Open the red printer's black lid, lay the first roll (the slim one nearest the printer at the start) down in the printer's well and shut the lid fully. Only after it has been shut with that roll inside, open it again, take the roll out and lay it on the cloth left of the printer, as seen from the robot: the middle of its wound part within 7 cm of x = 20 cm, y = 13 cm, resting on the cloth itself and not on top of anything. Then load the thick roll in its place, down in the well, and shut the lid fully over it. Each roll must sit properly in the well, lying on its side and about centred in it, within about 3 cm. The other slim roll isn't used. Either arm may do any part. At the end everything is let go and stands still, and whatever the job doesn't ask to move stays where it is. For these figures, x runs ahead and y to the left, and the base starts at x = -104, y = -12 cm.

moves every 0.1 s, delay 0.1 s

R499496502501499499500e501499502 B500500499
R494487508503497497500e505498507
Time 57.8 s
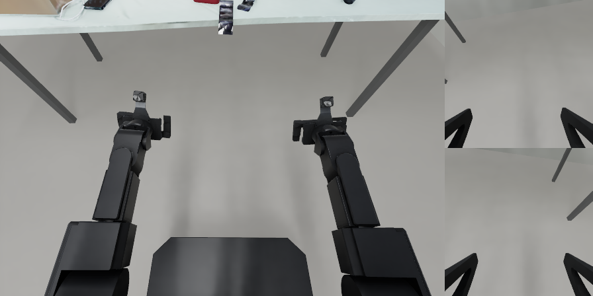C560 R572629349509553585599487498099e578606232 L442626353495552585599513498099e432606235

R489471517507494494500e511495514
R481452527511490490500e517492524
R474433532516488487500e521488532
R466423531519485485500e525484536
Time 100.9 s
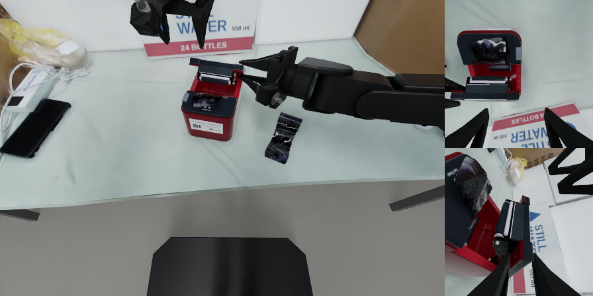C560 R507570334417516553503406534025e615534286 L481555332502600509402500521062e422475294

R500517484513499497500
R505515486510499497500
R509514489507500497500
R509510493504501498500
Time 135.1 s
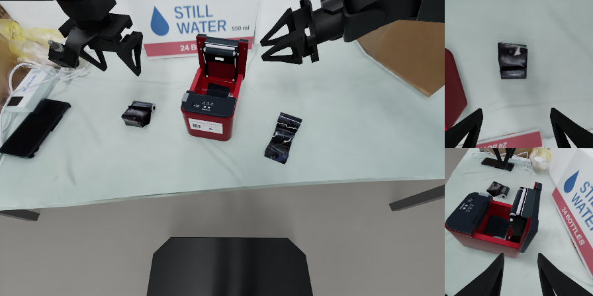C560 R519566344413548510503485599038e608508293 L444572335501600501402501521075e393494285

R499500501501504506500
R501502500500504506500
R501503502501504506500
R500502500501504506500
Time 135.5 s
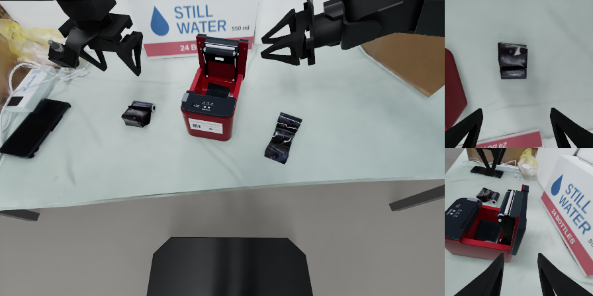C560 R519566347410540518512483598038e610512291 L444572335501600501402501521075e393494285

R500502500500503505500
R500501496499501503500
R500501496
R500499496
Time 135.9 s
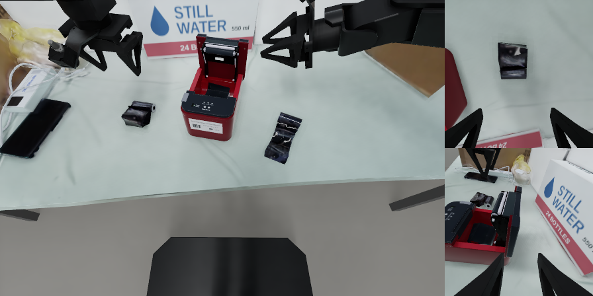C560 R520567348409535522517483597038e611514291 L444572335501600501402501521075e393494285

R499499495
R498499495
R499499495
R499500496
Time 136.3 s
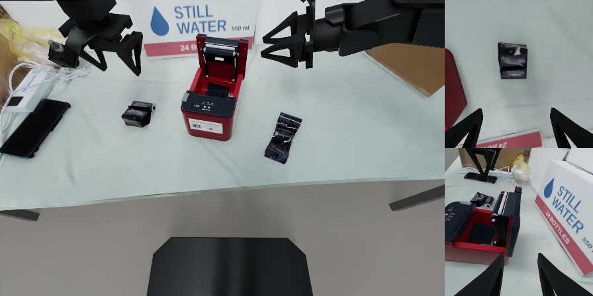C560 R520567348409535522517483597038e612514291 L444572335501600501402501521075e393494285

R500500498
hold
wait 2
R497500499501500500500
R494500499502500500500
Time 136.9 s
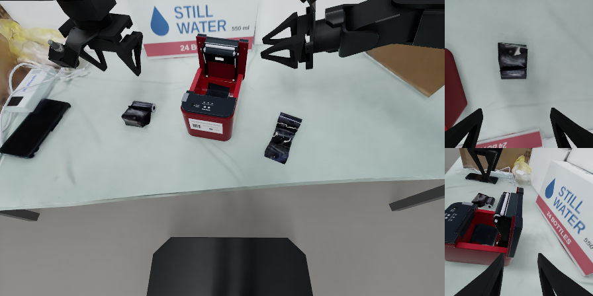C560 R519567347409535522517483597038e612514290 L444572335501600501402501521075e393494285

R488499498503499499500
R483500497504498499500
R478499498503498499500
R475500497502497499500
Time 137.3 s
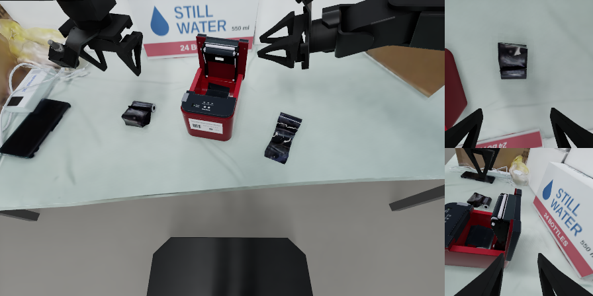C560 R517567348410535525518479596038e611515291 L444572335501600501402501521075e393494285

R478499495505498499500
R483500493508499499500
R487501485512498497487
R489501481515498496487
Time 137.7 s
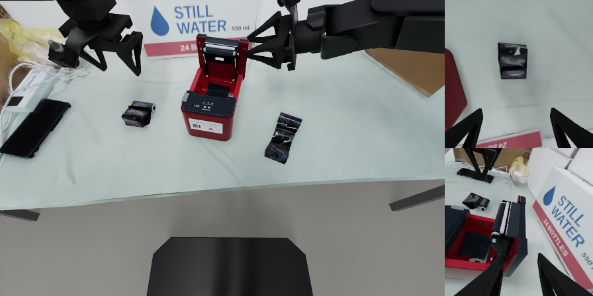C560 R511567348410535528518470594036e609515293 L444572335501600501402501521075e393494285

R491500478517497497492
R495502479517497496500
R495505480516498496500
R495505481517498496500
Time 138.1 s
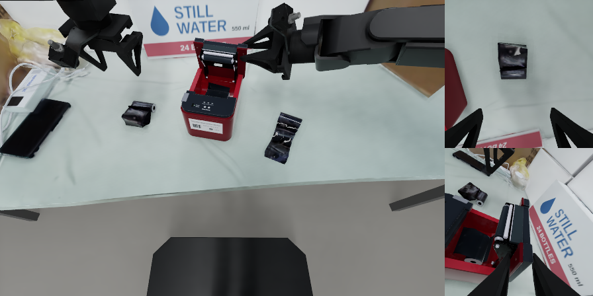C560 R508566343412531536514445582025e611517291 L444572335501600501402501521075e393494285

R496509480516498496500
R497512480516498495500
R497514482516499495500
R497514483515499496500
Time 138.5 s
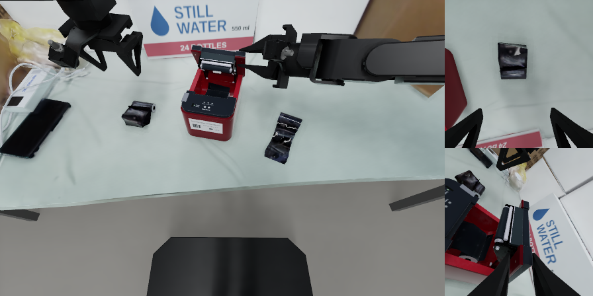C560 R507567338414525544510423563025e612521290 L444572335501600501402501521075e393494285

R498515484515499495500
R499515486516499495500
R498514488516499495500
R498516489516499495500
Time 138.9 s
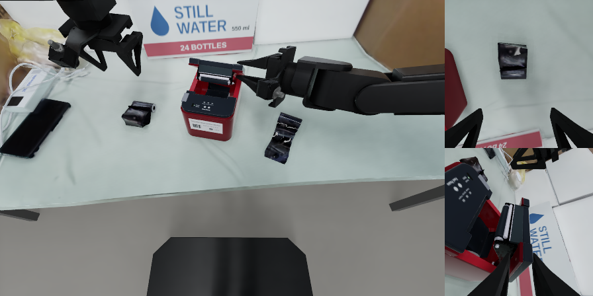C560 R506570334415518550505409541025e612526290 L444572335501600501402501521075e393494285

R498516489515499496500
R500517491514499496500
R503514493512499496500
R507512496510500496500
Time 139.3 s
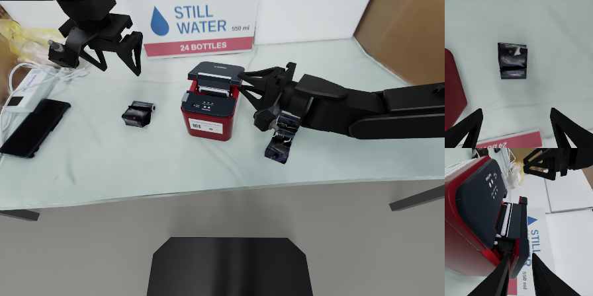C560 R506574329416510553500402519025e612530290 L444572335501600501402501521075e393494285

R515508499508501496507
R521506500505501497507
R518505502503501498505e513502488
R514505499502501498510e511503490
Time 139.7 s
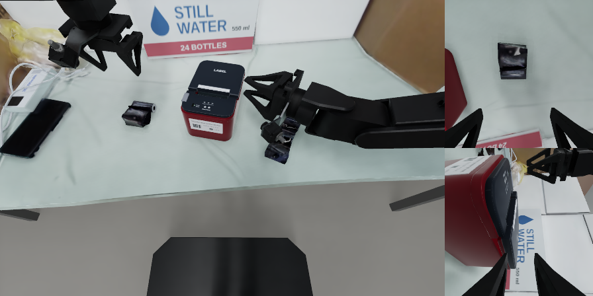C560 R511575328416508553497400510031e614531288 L444572335501600501402501521075e393494285

R511503498502500499509
R514499501503501499505
R512499501503501499500
R508500499
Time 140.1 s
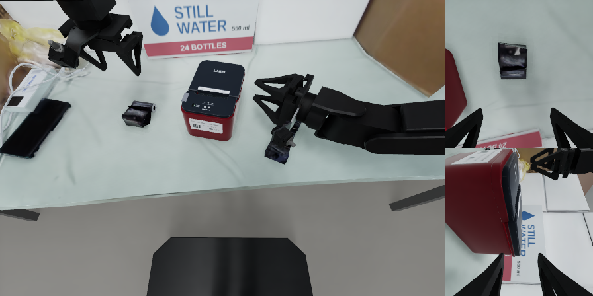C560 R516577327416508554496400507039e618532284 L444572335501600501402501521075e393494285

R504501498
R504501497502499499507
R505501496502498499507
R508502497502499499505
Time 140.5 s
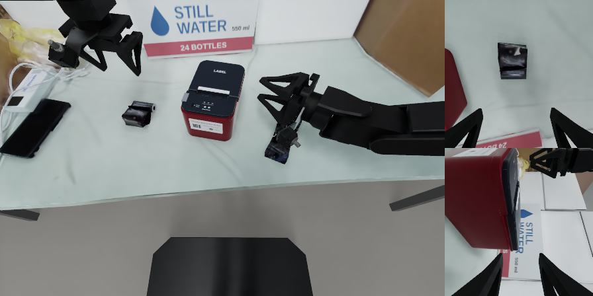C560 R518576327417507555496400505043e619532283 L444572335501600501402501521075e393494285

R506502498
R503502498
R501502499
R500502499
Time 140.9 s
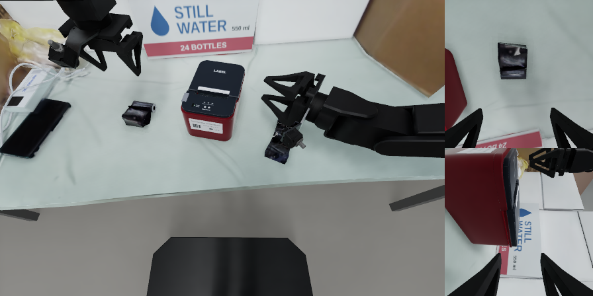C560 R520575327417506555495400504045e620531281 L444572335501600501402501521075e393494285

R500502499
R500502499
R500502499
R500502499
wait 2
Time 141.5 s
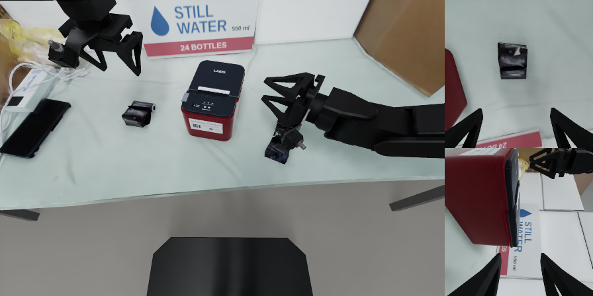C560 R520576326416506554495400503045e621531281 L444572335501600501402501521075e393494285

hold
hold
hold
hold
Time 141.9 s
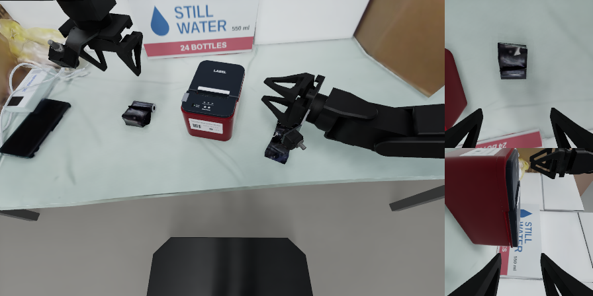C560 R520576326416506554495400503045e621531281 L444572335501600501402501521075e393494285

hold
hold
hold
hold
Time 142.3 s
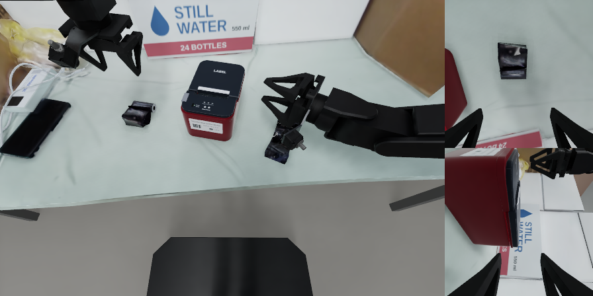C560 R520576326416506554495400503045e621531281 L444572335501600501402501521075e393494285

hold
hold
hold
hold
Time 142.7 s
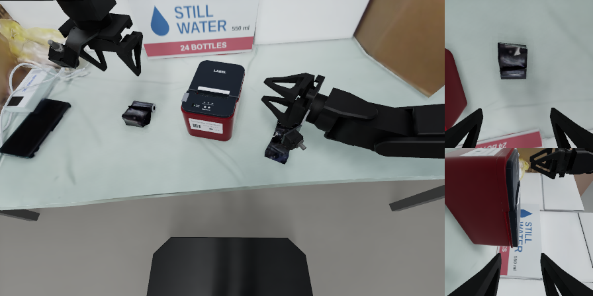C560 R520576326416506554495400503045e621531281 L444572335501600501402501521075e393494285

done
